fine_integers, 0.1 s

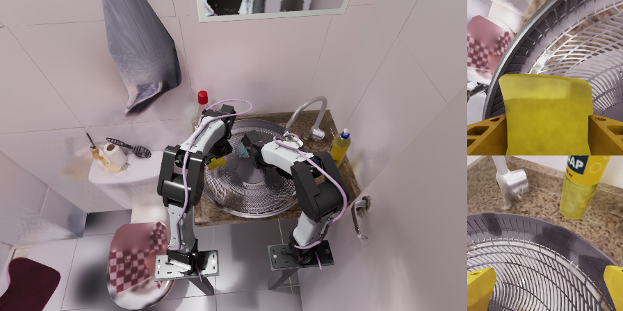R 319 -207 119, 34 -74 -58, -89 -45 4, 93. L 354 82 106, 11 20 -97, 50 -86 -12, 60. Camera -171 36 930, 54 -3 -84, -8 -100 -1
31872,-20697,11934,20599,-12474,10371,9263,35399,8238,10570,-28673,-7534,-2299,6048

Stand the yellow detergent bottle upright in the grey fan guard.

31345,-24264,15127,18916,-12350,11731,9362,33938,6305,9467,-28450,-7705,-2551,4996
